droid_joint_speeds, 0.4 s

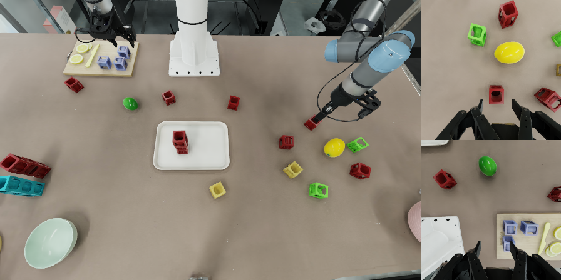R joints 1 -103 141 -82 101 93, 87 -304 148, -19 2 -98, -6 -100 -1, 72. L joints -51 -87 -104 -113 -123 -87, 427 533 83, 0 1 -100, 60 -80 -1, 72. Camera 804 10 700, -41 7 -91, 5 100 5

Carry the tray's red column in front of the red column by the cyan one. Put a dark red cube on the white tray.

[0.19, 0.54, -0.44, -0.05, -0.42, -0.18, 0.18, 0.00, 0.00, 0.00, 0.00, 0.00, 0.00, 0.18]
